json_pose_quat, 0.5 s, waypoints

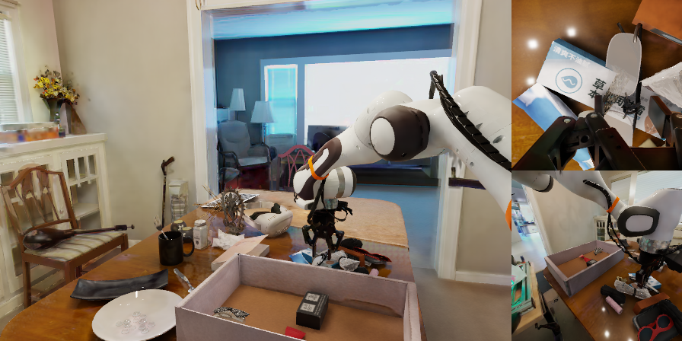R 520 -510 37, 1 0 -100, -100 -2 -1, 48. Camera 197 548 539, 47 -86 -19, -88 -48 -1
{"arm": {"position": [0.520, -0.510, 0.037], "rotation": [0.001, -0.715, 0.699, -0.003], "gripper": 0.048}}

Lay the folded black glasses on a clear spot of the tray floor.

{"arm": {"position": [0.520, -0.511, 0.036], "rotation": [0.001, -0.716, 0.698, -0.003], "gripper": 0.008}}
